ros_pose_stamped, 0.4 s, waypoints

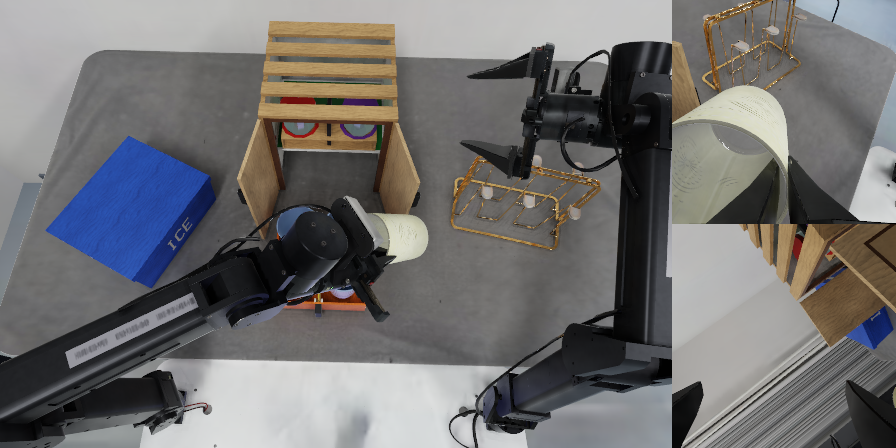R 373 -179 394, 31 90 -30, -60 -6 -80, 86. L 203 -72 277, 35 -75 -57, -86 -50 13, 5. Camera 1 1 855, 40 0 -92, 2 -100 1
right_pose: {position: {x: 0.3730, y: -0.1788, z: 0.3937}, orientation: {x: -0.724, y: 0.354, z: 0.073, w: 0.587}}
right_gripper: {position: 0.0862}
left_pose: {position: {x: 0.2033, y: -0.0723, z: 0.2772}, orientation: {x: 0.783, y: -0.413, z: 0.371, w: 0.281}}
left_gripper: {position: 0.0047}

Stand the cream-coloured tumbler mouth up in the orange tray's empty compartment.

right_pose: {position: {x: 0.3731, y: -0.1789, z: 0.3939}, orientation: {x: -0.724, y: 0.354, z: 0.073, w: 0.587}}
right_gripper: {position: 0.0861}
left_pose: {position: {x: 0.1410, y: -0.0701, z: 0.2038}, orientation: {x: 0.810, y: -0.499, z: 0.255, w: 0.170}}
left_gripper: {position: 0.0000}
